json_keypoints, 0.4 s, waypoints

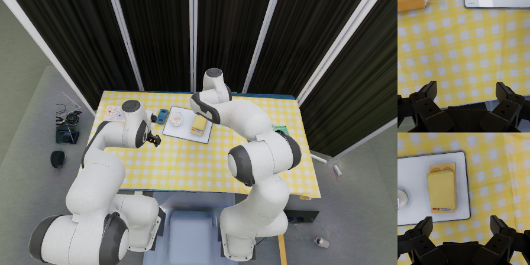R 555 -52 207, -1 0 -100, -23 -97 0, 85. L 334 247 238, 0 0 -100, -14 -99 0, 85. Camera -101 -32 1232, 46 2 -89, 8 -100 2
{"right": {"points": [556.4, -52.8, 326.8, 567.2, -1.2, 206.8, 543.2, -103.4, 206.7]}, "left": {"points": [334.6, 246.5, 357.9, 326.6, 195.2, 237.7, 341.4, 299.0, 238.1]}}

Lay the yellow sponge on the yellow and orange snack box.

{"right": {"points": [557.2, -52.8, 324.2, 568.1, -1.0, 204.4, 543.9, -103.2, 204.0]}, "left": {"points": [334.6, 246.6, 358.0, 326.6, 195.1, 237.8, 341.4, 299.1, 238.1]}}
